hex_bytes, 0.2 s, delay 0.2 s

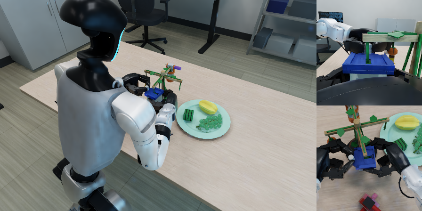R -17 565 664, -80 -1 60, 60 -3 80, 47, tips -36 55 135, -38 110 127, -59 42 53. L -48 538 683, 82 -6 -56, 56 0 83, 12, tips 23 74 117, 24 95 119, 54 44 49. Camera 694, 0 68 73, 100 0 0

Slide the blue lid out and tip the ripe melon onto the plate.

7F57FF7F0800800800FFF8008008008008008008008008007FE808817800800800FFF800800800800800800800800800
